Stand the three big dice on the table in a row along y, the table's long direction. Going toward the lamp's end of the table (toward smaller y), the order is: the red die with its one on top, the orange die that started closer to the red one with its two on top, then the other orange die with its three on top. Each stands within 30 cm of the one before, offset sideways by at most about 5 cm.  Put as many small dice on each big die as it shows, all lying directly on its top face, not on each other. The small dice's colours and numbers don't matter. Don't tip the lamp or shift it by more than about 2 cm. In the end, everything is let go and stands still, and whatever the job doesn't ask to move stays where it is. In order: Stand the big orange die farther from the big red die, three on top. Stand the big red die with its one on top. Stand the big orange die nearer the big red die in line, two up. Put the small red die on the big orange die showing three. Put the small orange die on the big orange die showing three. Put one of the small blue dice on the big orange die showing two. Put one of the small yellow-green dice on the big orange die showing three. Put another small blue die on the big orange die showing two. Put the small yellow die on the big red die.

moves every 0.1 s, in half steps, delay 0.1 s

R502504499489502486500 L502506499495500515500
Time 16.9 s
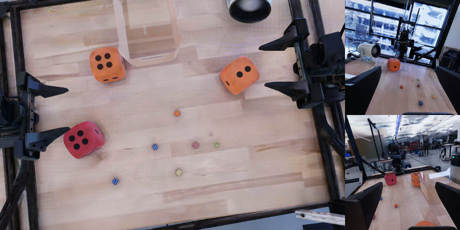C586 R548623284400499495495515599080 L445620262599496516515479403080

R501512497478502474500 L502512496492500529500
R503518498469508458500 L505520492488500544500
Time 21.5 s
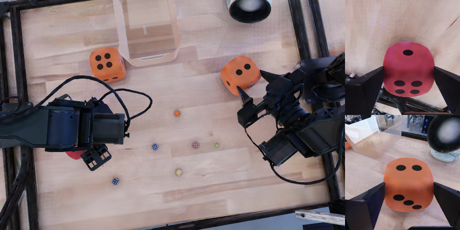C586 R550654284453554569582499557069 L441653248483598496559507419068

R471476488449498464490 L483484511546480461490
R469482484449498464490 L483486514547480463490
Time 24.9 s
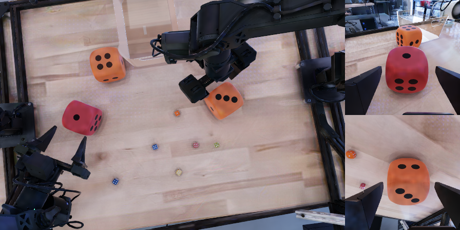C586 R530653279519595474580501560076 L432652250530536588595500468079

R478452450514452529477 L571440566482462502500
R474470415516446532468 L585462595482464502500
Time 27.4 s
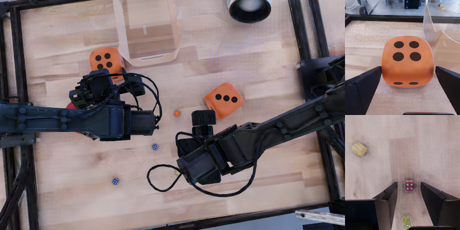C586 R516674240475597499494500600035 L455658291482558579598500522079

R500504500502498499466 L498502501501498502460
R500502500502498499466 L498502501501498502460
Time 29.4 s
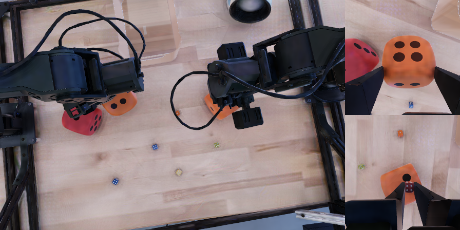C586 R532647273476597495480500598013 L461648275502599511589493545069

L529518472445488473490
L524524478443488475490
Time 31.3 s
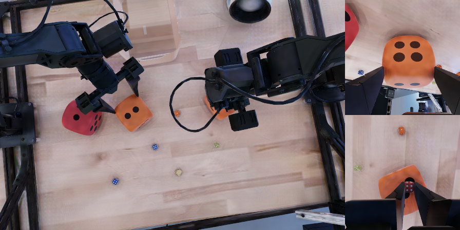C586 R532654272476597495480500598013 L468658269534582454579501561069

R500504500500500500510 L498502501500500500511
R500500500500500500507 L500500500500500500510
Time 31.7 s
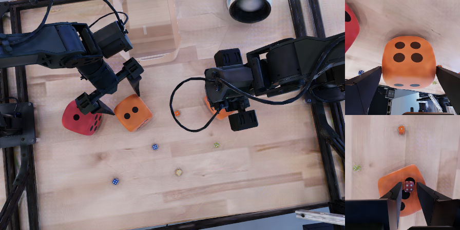C586 R532654272476597495480500598022 L468658268534582454579501561078

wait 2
R500484500 L494490506
R503468501 L490480514
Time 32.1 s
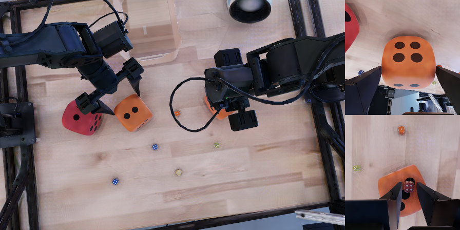C586 R531654272476597495480500598022 L468658269534582454579501561079

R473470491501492502500 L486472516507508500500
R443478482501482502500 L484472512513514501500
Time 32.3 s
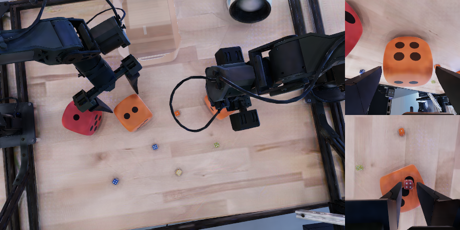C586 R531651272476597495479500598022 L467656270533583454580501560079

R414506474500480500512 L482472490524526504485
R403532472500482500512 L480474468532534506485
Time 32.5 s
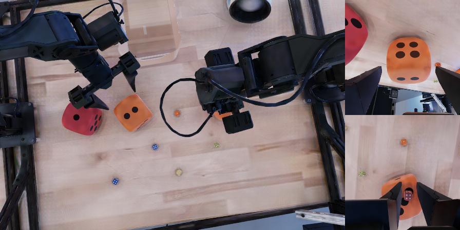C586 R524649270476597494473499596023 L465653271530585457583499555076

R408552471500484500508 L481478429538542504461
R415558471500484500500 L479482404540542503469
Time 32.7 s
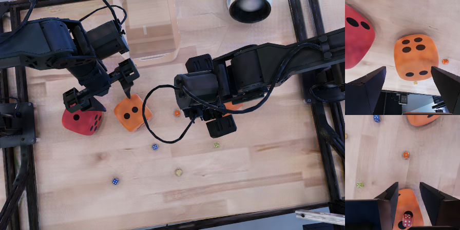C586 R515654268477597492467500595032 L463651266523590464590495543059

R443556482500488500500 L480492387538540504480
R466548491500490500500 L481502384535536506500
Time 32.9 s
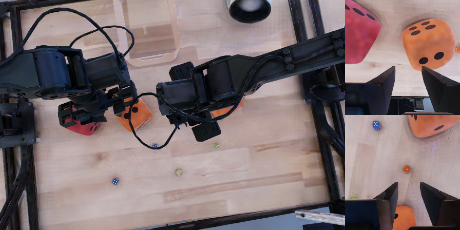C586 R507660265477597491462500593033 L461649256517595474596491527036

R485524495 L485508384532534506500
R496510498 L487512383531534504500
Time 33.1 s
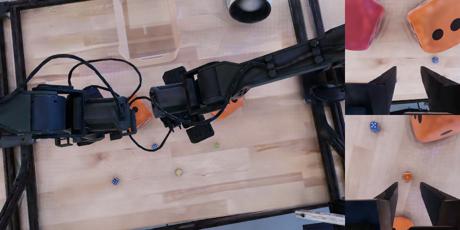C586 R505664264478597490460500592033 L459649244512598483599490513034

L490520385534536505500
L493528386535538503500
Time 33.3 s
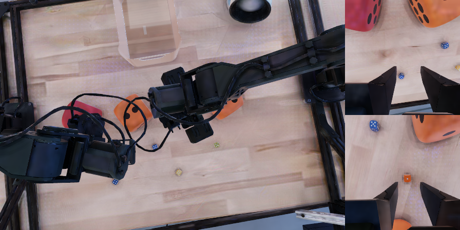C586 R504665264478597490459500591033 L458650235510599490599490504034

L496540401538538504500
L497548417538540504500
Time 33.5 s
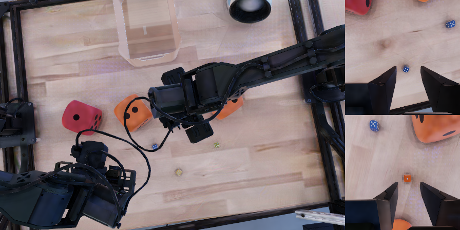C586 R504665264478597490459500591033 L457654221508600504599493485034

L500548452534534505500
L502544477528528503500
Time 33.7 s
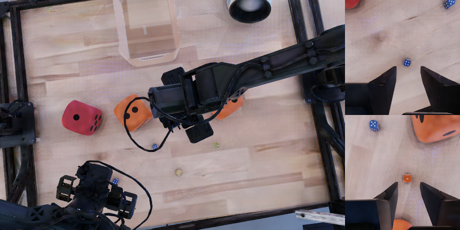C586 R504665264478597490459500591033 L457659214508598516596497472034

L502526496515516502500
L502508499504506500500
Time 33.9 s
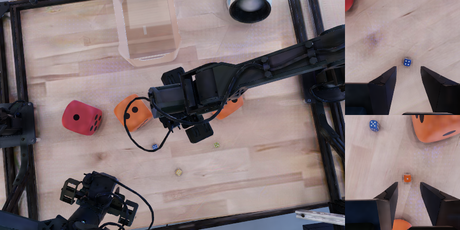C586 R504665264478597490459500591033 L457663213508597524593501463034

hold
hold
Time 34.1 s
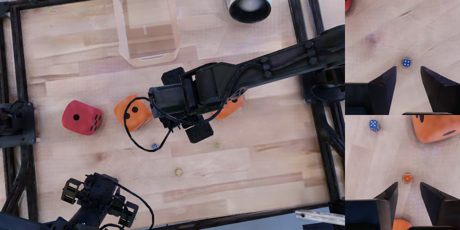C586 R504665264478597490459500591033 L457664213509596525592502462034

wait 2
R497518499 L499518503500514500500
R493538497500502500500 L500538504500528500500
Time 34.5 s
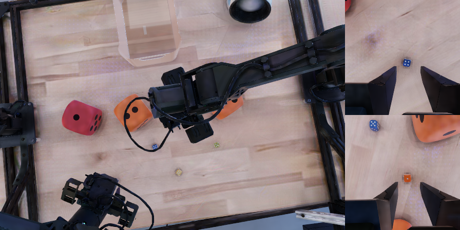C586 R504665264478597490459500591033 L457664213509596525592501461034

R493542497 L502544506500528500500
R496538498 L505536504500520500500
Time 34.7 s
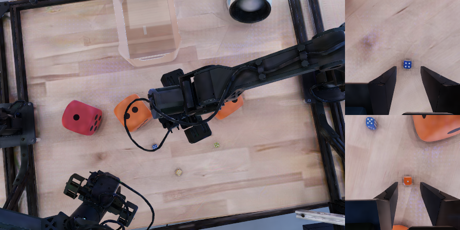C586 R504669264478597490459500591033 L457668213511597523587501451034

R496526498 L502526503500508500500
R497518499 L502520503
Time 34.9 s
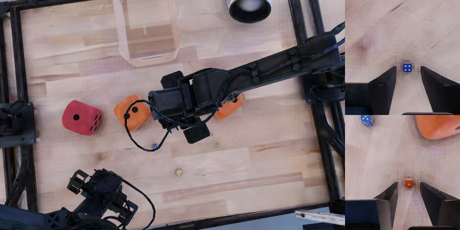C586 R503672264478597490460500592033 L457671214513597523585502447034

R497512499 L501512502
R497510499 L501508502
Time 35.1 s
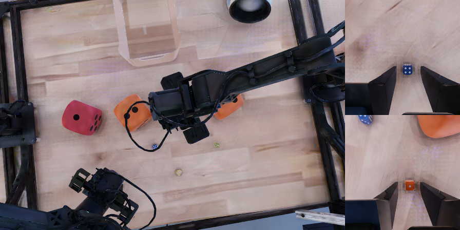C586 R503674263478597490460500591033 L458673214513597523584502446034

R498504501500502500467 L501506502500500500466
R500502500500502500467 L500504500500500500466
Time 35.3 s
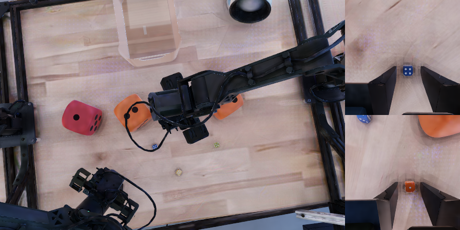C586 R503675263478597490460500592027 L458674214513597523584502446027

R499500498500500500479 L498502501500500500479
R500500500500500500488 L498500501500500500488
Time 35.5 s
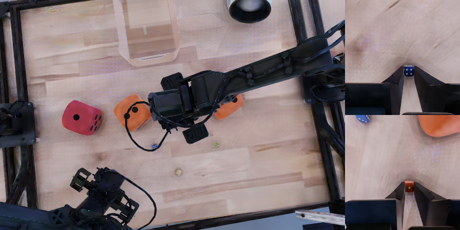C586 R503675263478597490460500592013 L458674214513597522584501446013

R498498501501500502488 L500500500500500500488
R501500502500500500488 L500500500501500502488
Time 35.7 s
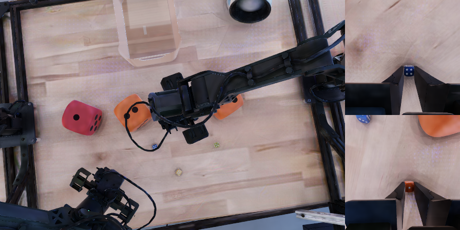C586 R503675263478597490460500592013 L458674214513597522584501446013

R500478500 L500480500
R500454500500502500490 L500458500500502500490
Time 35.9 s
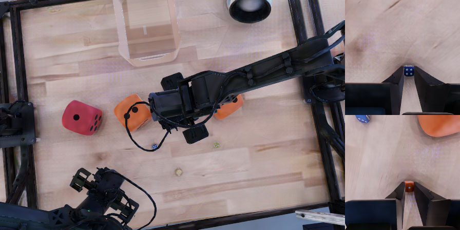C586 R503675264478597490460500592013 L458673214513597523584502446013

R521418503498508501490 L505430516500510500490
R541398505498514501490 L511412531500516500490
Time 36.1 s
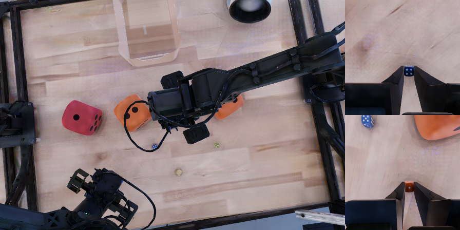C586 R504669264478597490461500592013 L458669214513597523584502446013

R575404509500516500490 L520410561500520500490
R597418511500516500490 L527420580500522500490
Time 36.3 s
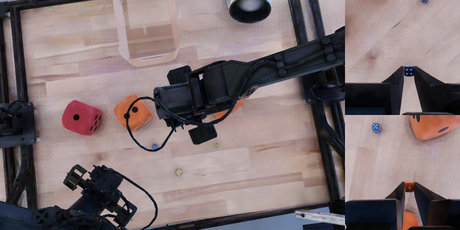C586 R509658264477597491466501594013 L459659218514597522580502440013

R616446514500514500490 L534440597499522498490
R618462514500514500490 L535452603499520498490
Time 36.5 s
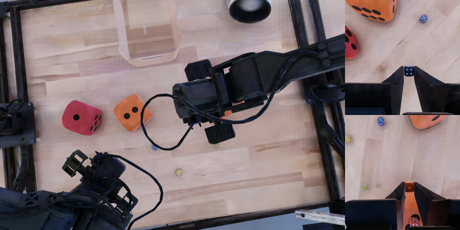C586 R519651265476597493471500596013 L462652227515597520576502435013

R597486511500512500490 L537470609502520499490
R572500509500510500490 L540478610502520499490
